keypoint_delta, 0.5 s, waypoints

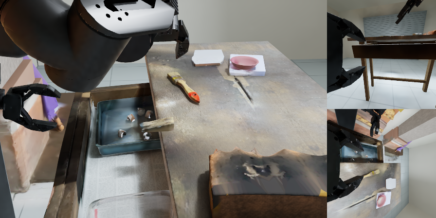R -17 314 953, -6 74 66, 100 0 8, 91. L -305 530 1091, 97 22 11, -22 97 -2, 93. Camera 425, 0 43 90, 100 0 0

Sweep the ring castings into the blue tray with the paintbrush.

R465485490516504504508502488 L500500500500500500500500500
